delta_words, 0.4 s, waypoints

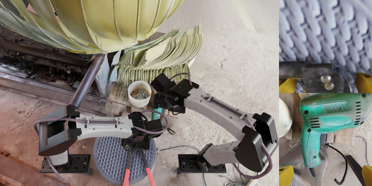R 147 700 335, 6 95 30, 99 -1 -16, 85. L -1 792 181, 0 100 -1, 99 0 -14, 70. Camera 835, 2 87 50, 100 -2 0

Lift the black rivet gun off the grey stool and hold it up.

R right 0 tipaway 0 close 1 L left 6 down 11 near 1 tipleft 1 close 63
